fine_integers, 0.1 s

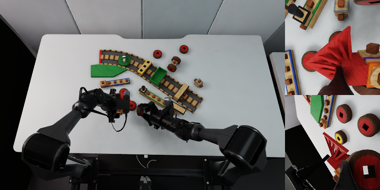R 250 43 119, 49 71 -51, -54 -22 -81, 51. L 264 151 117, 20 -30 -93, -98 0 -21, 58. Camera -5 37 954, 37 1 -93, 2 -100 0
25021,4260,11887,-18904,9498,-1647,5093,26372,15110,11696,21055,-21691,5571,5787

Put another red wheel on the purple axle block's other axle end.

25122,6804,11379,-19047,10352,-1029,3556,26372,15110,11695,21048,-21704,5590,4190
